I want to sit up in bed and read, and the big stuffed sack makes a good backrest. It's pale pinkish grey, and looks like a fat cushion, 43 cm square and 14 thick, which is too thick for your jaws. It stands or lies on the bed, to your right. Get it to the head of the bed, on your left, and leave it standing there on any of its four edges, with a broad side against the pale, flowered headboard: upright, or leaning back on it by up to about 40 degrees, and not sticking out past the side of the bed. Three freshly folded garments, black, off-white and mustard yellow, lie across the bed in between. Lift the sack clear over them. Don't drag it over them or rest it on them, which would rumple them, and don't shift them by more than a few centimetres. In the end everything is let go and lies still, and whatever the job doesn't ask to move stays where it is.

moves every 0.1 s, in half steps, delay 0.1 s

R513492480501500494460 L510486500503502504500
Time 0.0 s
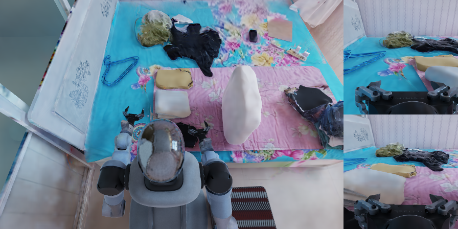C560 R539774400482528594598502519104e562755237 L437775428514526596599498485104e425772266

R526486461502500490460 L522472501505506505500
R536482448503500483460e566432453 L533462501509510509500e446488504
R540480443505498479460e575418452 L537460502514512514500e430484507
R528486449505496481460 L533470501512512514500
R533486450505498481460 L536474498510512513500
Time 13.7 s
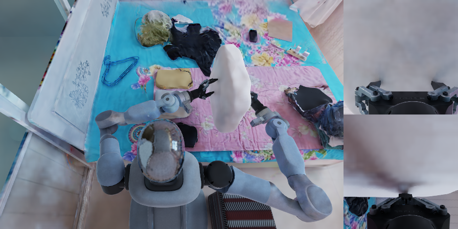C560 R591705421456498590501400498000e628690265 L564705419589505546499600491104e411722364

R364468483505472503500 L474470478504502497500
R350468483502470502500 L460472480502498498500
R335464483502470502500 L447468484502496498500
R363470477504472501500 L474474478
R362472475502472502500 L474478478502502498500
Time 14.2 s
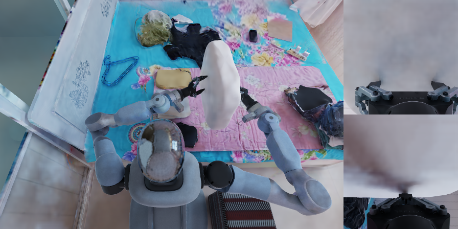C560 R578701424452498588502400499000e629690269 L551701421586505551499600491104e401721360

R352472475502470502500 L462478480502498498500
R338468475504470501500 L449474482502496498500
R365474468504472501500 L476478477
R365476467502472502500 L476480477502502498500
R353474466502470502500 L462480478502500498500
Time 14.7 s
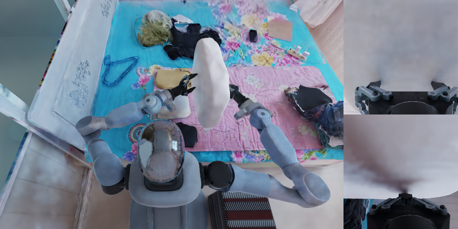C560 R563699426447498585501400499000e631690276 L536699423582506557499600491104e390719354

R339472467502470502500 L448478480502498498500
R369476462502472502500 L476482477
R370476458504472499500 L476484477502500500500
R360476459504472499500 L462482478502498500500
R348474459502472502500 L448480480502496500500e463504457
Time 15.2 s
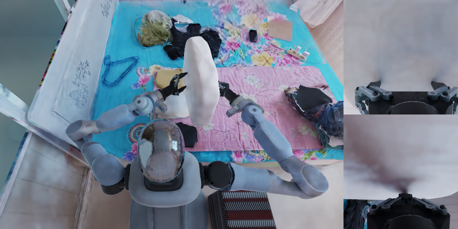C560 R549697427442499581501400500000e632689284 L522697424577506563499600491104e381718346

R378478456502474502500 L476484477e482510475
R379478454504474501500 L478486475502502498500
R368476458505474503500 L465488473502500498500
R360474459503472506500 L454488475502500498500
R362474457503472504500 L457490474502500500500
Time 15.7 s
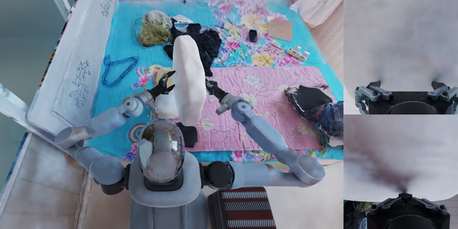C560 R534696428438499578501400500000e632688294 L508695425572506569500600491104e373717337

R361474455504474501500 L459492474502500500500
R361474453504472501500 L459492474500500500500
R389476451504474501500 L486494474
R389474449504476501500 L485494472502504498500
R377474451505474503500 L473494470502502498500
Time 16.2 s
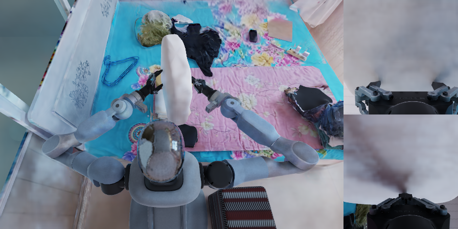C560 R516695429432500573501400501000e631686308 L490694426566506575500600492104e364712324

R364474448505472503500e478472576 L461494470500500500500
R393474448505476503500e484476553 L489494469
R397474447504476501500 L491496469500504500500e488494465
R385474449504476501500 L479496467500504498500e484486452
R373474449504474501500 L465496469502502500500
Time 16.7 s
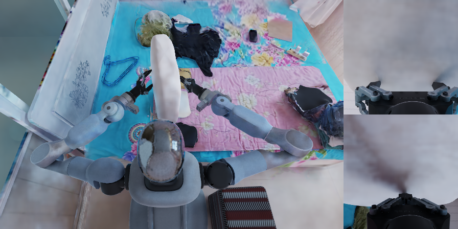C560 R503695428428500569502400502000e628683319 L476694426560507580500600492104e358708313

R401474447505478503500 L493498471
R401474447505478503500 L493500469500504500500
R388476447505476503500 L479500467500504498500
R376474447505474503500 L467500469500502500500
R406476446505478503500 L496502472
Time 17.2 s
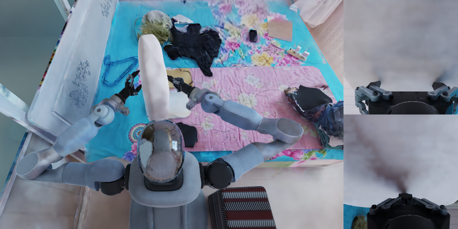C560 R485695428423501564501400503000e621681334 L458693425553506584501600492104e354698298

R406474444505478503500 L496500472500504500500
R392474444505476503500 L481500469500504498500
R380476444505476503500 L469502468500502500500
R408476446505478503500e463482546 L498504474
R408478444505478503500e460482545 L498504474500506500500
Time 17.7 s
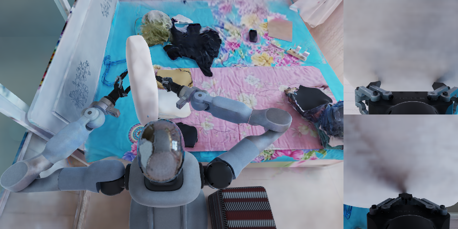C560 R470696427420502560500400503000e613679346 L444694424547507588500600492104e353687285

R394476442505476503500 L483504472500504498500
R381478440505476505500 L471506472500500498500
R409476439505478505500 L500506476
R411478437503478506500 L503506477498506498500
R397478435503476506500 L488506476500506498500
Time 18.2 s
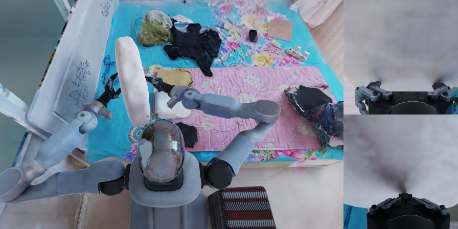C560 R456697427417502555500400503000e604678356 L430695422540507591500600492104e355677275

R382480433503476506500 L474506476500502500500e515450467
R411476435503478504500 L503506477e510466484
R413478433503478504500 L505508479500506498500
R398480431505476505500 L492508477502504498500
R383484427503474506500 L478512477500502498500
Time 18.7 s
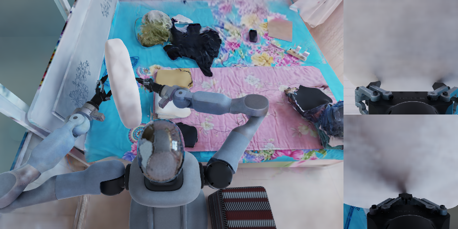C560 R442699426414503551499400504000e594678363 L416696420534507594499600492104e358668269

R412480429503476506500 L505508481500506498500
R414482427503476506500 L507510481499506496500
R398488421503474506500 L495516479499506496500
R386492419501474506500 L482520478500504498500
R413484421501476508500 L507512483502506498500
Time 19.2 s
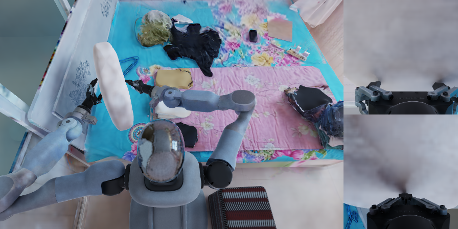C560 R429703425411503546499400504000e583680370 L403700418528508596500600492104e361663264

R416488418503476508500e447500521 L511516482502506498500
R405498414503474508500e435504524 L501526482501504496500
R395508409501472506500 L491536479499502496500
R417498412501476506500 L514524486499506496500
R423502411501476506500 L518530487499508496500
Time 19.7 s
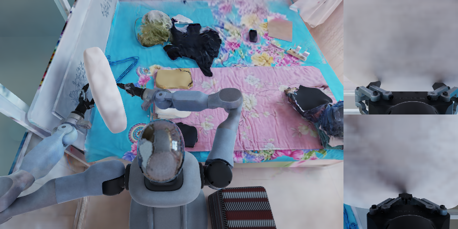C560 R415709422409503541499400504000e570683375 L389706415520508598500600492104e363659262

R418516406501474506500 L514540484501506496500
R410532403499474506500 L505556483499504496500
R429512408499476506500 L523536490499506496500
R439514408499478508500 L533540493501508496500
R439526408501478508500e462544506 L533552493503510495500
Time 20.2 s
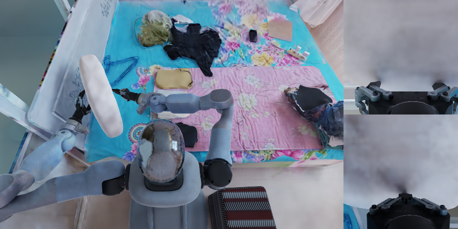C560 R406719420408503538498400504000e563688378 L381716411515509598500600491104e362659263

R437544407499478506500e458550505 L531570491499510494500
R443536410497478507500 L538562496501510494500
R450526413499478508500 L544552499501510494500
R452516414499480508500 L547542501501510494500e485524535
R454496414499480508500 L547520503501512496500
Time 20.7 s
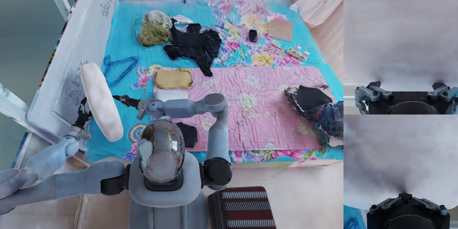C560 R403734418407503536499400504000e558698378 L378732409514508599500600492104e359664270

R455488418499480508500 L549514504503512495500
R455488418499480508500 L549512504503512495500
R455492418499480508500 L549518502501510494500
R457484418499480508500 L549510502503510493500
R459480421499482506500 L545504503503510493500
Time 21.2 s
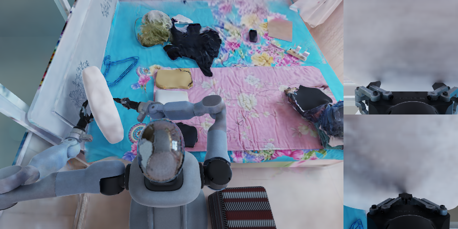C560 R403739417407502536499400504000e556701378 L377737409514508599500600492104e357667273

R462484425497484507500e478490503 L543508503499510494500
R465488429497484505500e478490503 L541510502497508494500
R467494432498484502500 L538512500497508494500
R469496434498484502500 L534516499497508494500
R469496434498484502500 L536516498497508496500
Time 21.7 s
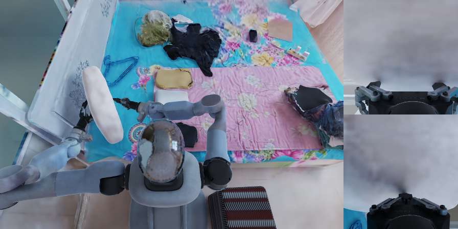C560 R402739417407501536500400504000e555700378 L377737409514507599501600493104e357667274

R469496434498486502500 L536514498497508496500
R470496436496486503500 L538514498497508496500
R470496436496486503500 L538514498497508496500
R470496436496486503500 L538514498497508496500
R470496436496486503500 L538514498497508496500
R470496436496486503500 L538514498497508496500
R470496436496486503500 L538514498497508496500
R470492440498486502500 L535506501499508494500
R471490442498486502500 L531498505501506494500
R469488442498486502500 L526498508501506494500
R466486440498484502500 L522498511501506492500
R468486440499484504500 L524496508501506494500
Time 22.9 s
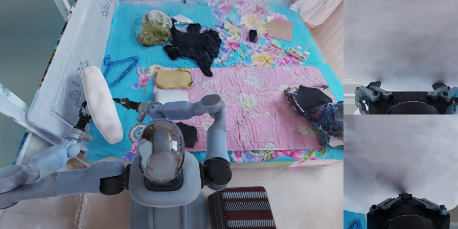C560 R402739417407502536500400503000e555700378 L376738410513507599501600493104e357668274

R466486440499486504500 L524496510503506493500
R466486440499486504500 L522498513503506491500
R464486441499484504500 L522498513501506492500
R467486442498484502500 L526496512501506494500
R469486444498486502500 L528496512503506493500
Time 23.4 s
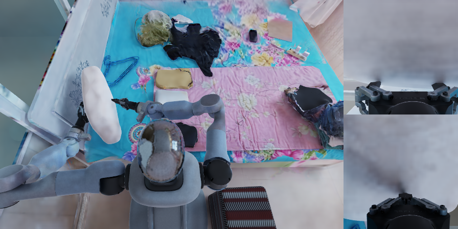C560 R400739415406502533500400504000e554699378 L373739411513507599504600492104e356669275

R471488446499488504500 L532494509503506493500
R472488448499488504500 L535494507501508494500
R474488447499488504500 L537494506501508496500
R474488449498488502500 L537492506501508496500
R474488449498488502500 L537492504503508495500
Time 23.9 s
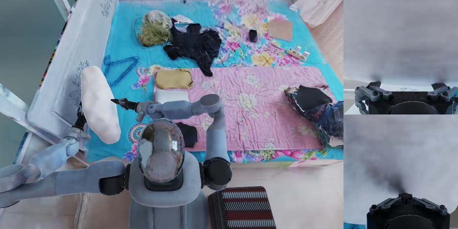C560 R400738415405502532500400503000e554699378 L372739412512507599505600492104e356670275

R474488447499488504500 L537492504503508495500
R474488447499488504500 L537492504503508495500
R474488449499488504500 L537492506503508495500
R474488449498488502500 L537492506503508495500
R474488449498488502500 L539492504501508496500
R479492459498490502500 L529494504501506496500
R485494470498494502500 L518496501
R488496478500496502500 L510496498502504498500
R494498487 L502498498500502500500
R497500492500498500500 L498498498
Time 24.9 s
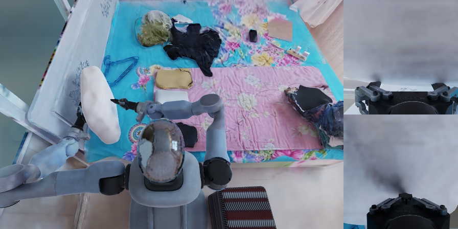C560 R400738415405502532499400503000e554699378 L371739412512507599505600492104e356670275

R500502498 L494500499500500500500
R493502495498500500500 L490500475
R489500494 L484500450
R485500492 L483500432
R487502496496500501500 L489498429
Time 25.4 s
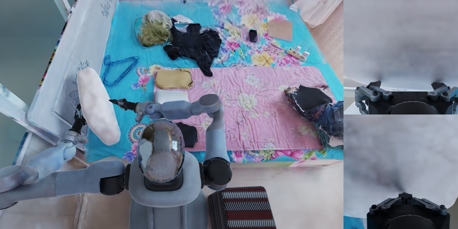C560 R398738414405501531500400504000e553699378 L369739405512507599505600493104e358666273

R489502496 L490498435
R489502496 L488496435
R487502494498498500500 L489494431
R485502494496498501500 L489494427
R491502497 L493498457
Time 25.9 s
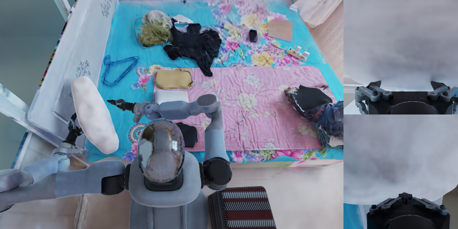C560 R395738413405502531500400506000e550700379 L366738388512507599505600493104e362656270

R491502495 L497506454e509478507
R487502492496498501500 L496498438e511472506
R484502490 L492504424
R491502495 L497504452
R489502494498500500500 L498504452
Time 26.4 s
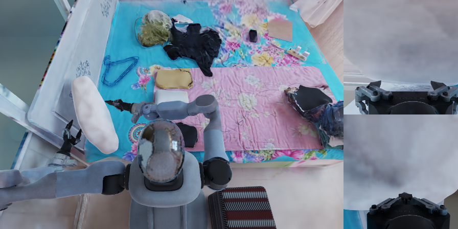C560 R392738411405502530500400508000e548701379 L364737374512507599504600493104e365650269

R485502492496498501500 L500500437
R480500487 L496502426e515488469
R489502494 L499504454e512498462
R487502492496500499500 L499496456
R482502489494498499500 L505496444
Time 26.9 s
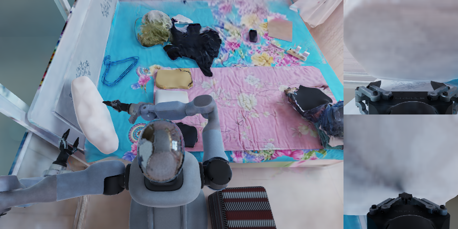C560 R389738410404503529500400510000e545701379 L363737360513507599505600492104e368647265

R479500483 L503500441e516496463
R486502486 L504502461e517504453
R486504488496498501500 L503498469
R486504488 L508498472
R486504486 L506498473e518504459
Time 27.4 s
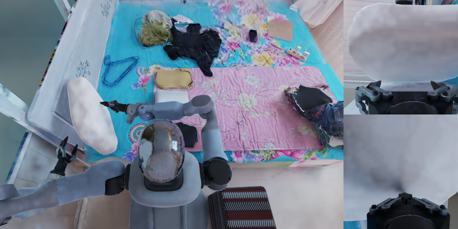C560 R385737408404503528500401513000e543702378 L364736349513507599505600492104e371646258

R488504488 L507498479e522508446
R490506489496498501500 L501496484
R495506493 L505498491
R495506493 L505498491e520510458
R493504491 L508496489e526514445
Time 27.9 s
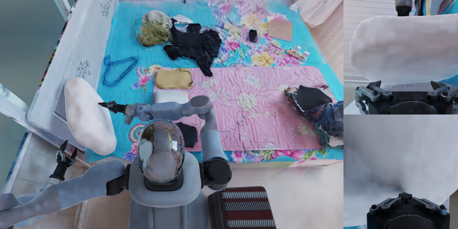C560 R383737407404503528501401514000e541703378 L365736344513508599505600492104e374647250

R490504489 L506492489
R491504491498498498500 L507496491
R495504493 L505498495e512508476
R497502494 Le511510478
R499502496
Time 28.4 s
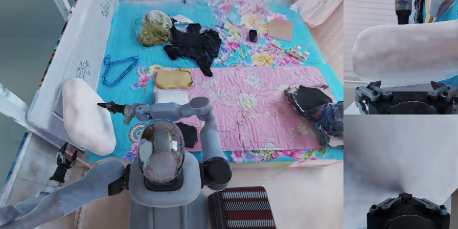C560 R381737406404504527500401515000e541705378 L366736342513508599505600492104e378648243

R499502496 L504500501
R499502496 L504502501
R499502496
R499502496
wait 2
R527498490498498502500 L501504480
R554494481498496502500 L504508459
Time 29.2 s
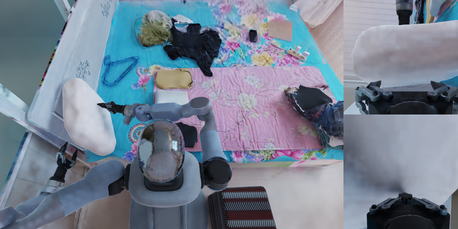C560 R382737405404504527500401515000e542705378 L367736341513507599505600492104e379649241

R560490466498492500500 L497516456500496498500e520518460
R548482448500490500500e549466502 L497522466499494496500e523528452
R538480443500490502500e539466502 L498518474501494496500
R533484440500490502500 L501522482501494494500
R531484436498492500500 L499526484499492494500e513530468
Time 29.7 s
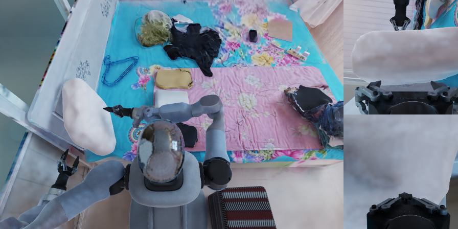C560 R394735395402503520500401516000e554701378 L368740333510507599509599492104e382653234

R528482431498492500500 L502530488499494494500e516536463
R517488455500494502500 L499514492501496496500
R511490456500494502500 L499520496501494496500
R509488444498492502500e506480501 L499532496499492494500e503532481
R508484432498488502500e504478501 L504538497499494492500e505538479
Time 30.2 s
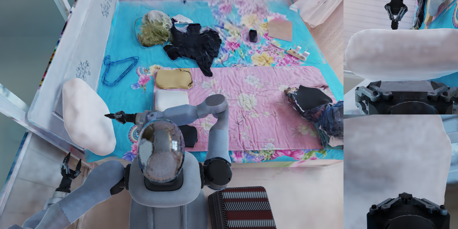C560 R399732381401502514500402518000e559699378 L369746331506507600514599492104e384659230

R483488442500490500500 L500536502500492490500
R460490452498492500500 L499542508500490488500
R446492468 L499528506499494492500
R448498492 L498510502
R448500502 L496502499e512506488
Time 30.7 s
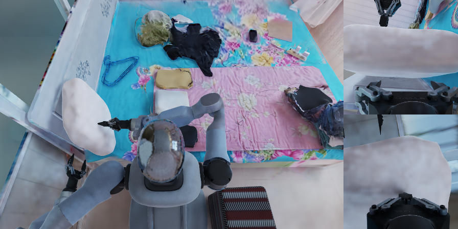C560 R392729368400501506500402519000e552697379 L370754333501507600522597493104e382667227

R454498501 L496500499e512508486
R470498503 L496496499
R477500506
R477500508
R477500506
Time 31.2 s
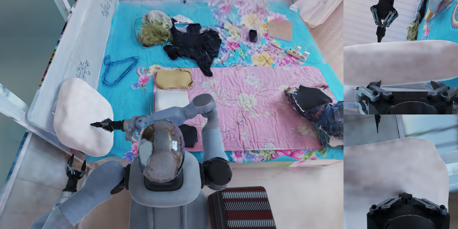C560 R383729366400501506500402519000e544699379 L370754332501507600522597493104e384668226

R481500507
R487500506
R489500508
R487500508 Le507508491
R485500508 Le509508491
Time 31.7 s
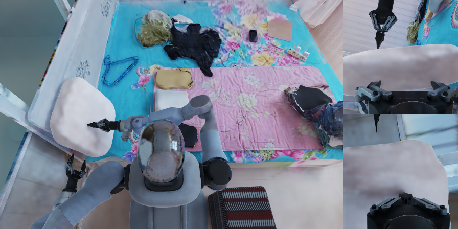C560 R378729366400502506499402519000e540702378 L370754332501507600522597493104e384668226

R485500508
R491500509
R498500510
R498500510
R498500510
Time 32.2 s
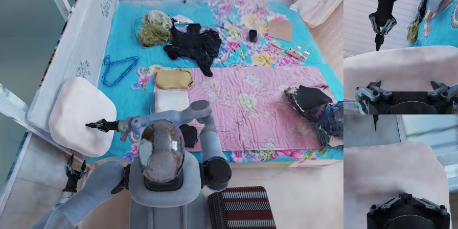C560 R376729366400501506500402519000e541711377 L370754332501507600522597493104e385668225

R500500510
R500500510
R500500510
R500500510
R500500510
R521510515
R542518520502502498500
R550538524503504493500e538466508
R548546521507504491500e528458510
